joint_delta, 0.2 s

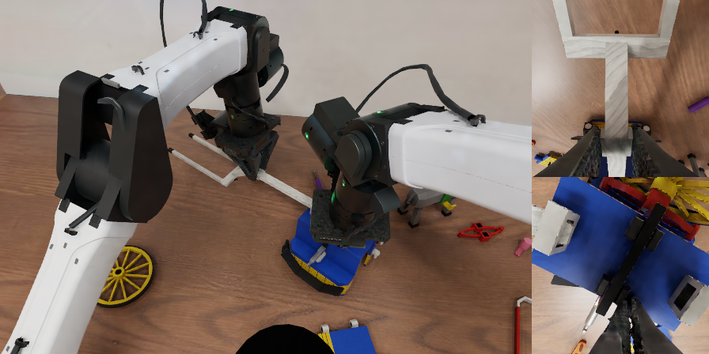R joints 31 96 70 -53 7 33, 299 -96 115, 22 -3 -98, -4 -100 2, 0. L joints -20 141 140 -89 11 -82, 426 49 125, -7 -17 -98, 86 -50 2, 19. Camera -25 2 567, 70 4 -71, 9 -100 3

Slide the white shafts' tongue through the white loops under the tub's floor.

R501500506489496499500 L493501498501509497485
